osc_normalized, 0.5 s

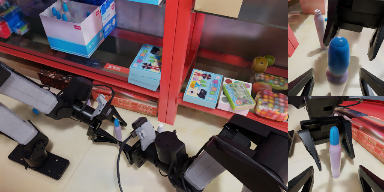R 144 57 97, 35 91 -24, 93 -36 0, 68. L 163 103 76, 3 -94 -35, -100 -4 1, 69. Camera -221 -142 736, 63 25 -74, 38 -93 0

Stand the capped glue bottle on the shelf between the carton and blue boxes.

[0.001, 0.001, 0.001, 0.001, -0.003, 0.000, -0.39, 0.001, 0.005, -0.004, 0.000, 0.000, 0.000, -0.40]
